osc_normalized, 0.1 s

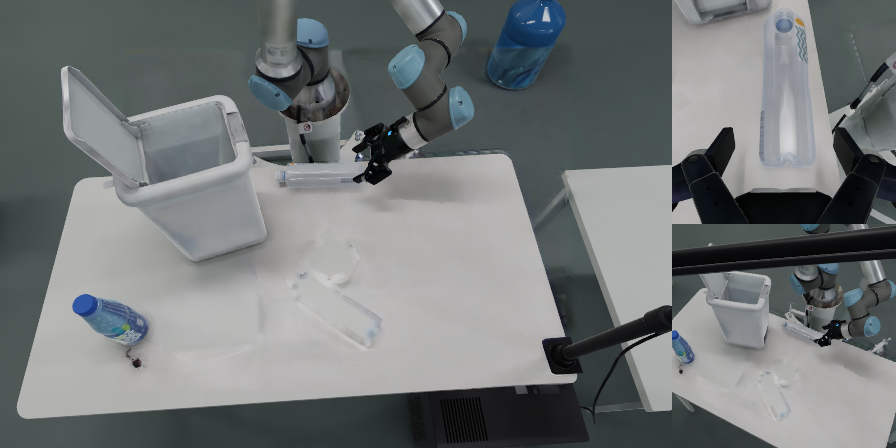R 245 256 78, 30 -64 -71, -91 -42 0, 87. Camera 813 479 952, -41 -20 -89, -42 91 -1

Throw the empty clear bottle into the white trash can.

[0.002, -0.009, -0.024, 0.000, 0.000, 0.000, -1.00]
